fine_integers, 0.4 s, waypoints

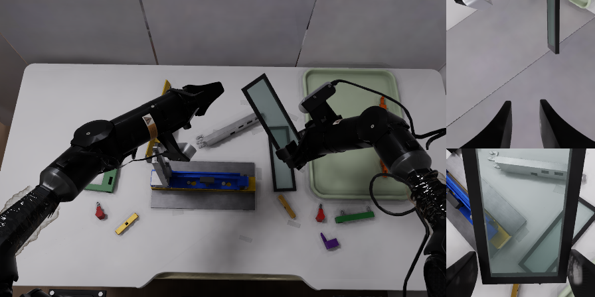R 343 -146 187, 22 50 -84, 68 -69 -23, 70. L 384 21 332, 61 -76 -24, 30 50 -81, 21. Camera 32 2 929, 37 0 -93, 2 -100 1
34273,-14606,18689,-25091,-9393,-5597,6963,38378,2061,33241,-1035,20265,-12846,2072

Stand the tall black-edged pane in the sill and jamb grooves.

34441,-14321,20080,-24931,-9574,-6017,2896,37338,-2267,29314,-692,20916,-13502,2008
